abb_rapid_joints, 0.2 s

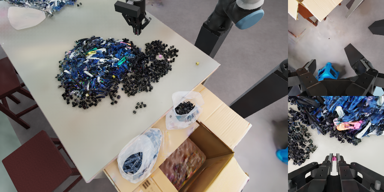R joints -205 -75 96 -110 -90 -49, 574 -374 59, -1 0 -100, 40 -92 0, 8. L joints -205 -114 98 -72 -90 18, 326 247 284, -2 0 -100, -68 -73 1, 85. Camera 938 85 552, -30 -34 -89, -75 66 0
T_ROB_R: MoveAbsJ [-205.4,-75.5,96.0,-110.3,-90.2,-49.1], vmax, fine, tool0;
T_ROB_R: g_MoveTo 7.7;
T_ROB_L: MoveAbsJ [-204.5,-114.2,97.5,-72.4,-90.3,18.4], vmax, fine, tool0;
T_ROB_L: g_MoveTo 84.9;

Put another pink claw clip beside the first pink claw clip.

T_ROB_R: MoveAbsJ [-214.4,-76.4,100.2,-113.8,-90.2,-49.3], vmax, fine, tool0;
T_ROB_R: g_MoveTo 0.0;
